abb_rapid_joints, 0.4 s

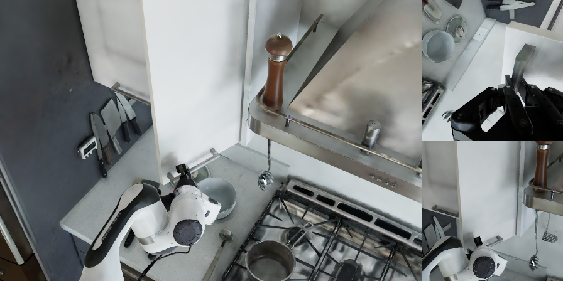R joints 23 -50 -26 -148 37 148 7, 480 26 533, 69 56 -46, 18 49 86, 16. Camera -258 -607 1753, 54 40 -74, 59 -80 0
MoveAbsJ [22.9,-49.9,-26.5,-148.5,36.9,147.8,6.8], vmax, fine, tool0;
g_MoveTo 15.6;

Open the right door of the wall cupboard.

MoveAbsJ [26.8,-51.6,-38.4,-144.7,34.5,140.0,-5.8], vmax, fine, tool0;
g_MoveTo 0.3;
